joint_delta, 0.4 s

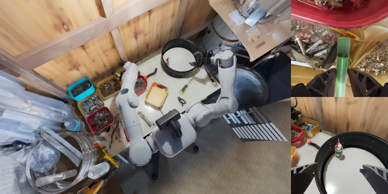R joints -121 -33 150 -93 24 35 75, 366 -504 267, 71 39 -58, 49 -87 1, 79. L joints 170 105 -117 -40 -20 -15 -54, 612 37 96, 36 26 -89, -41 91 10, 17. Camera 27 151 1258, 26 -16 -95, -53 -85 0

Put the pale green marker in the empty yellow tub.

L399481469439472478461483
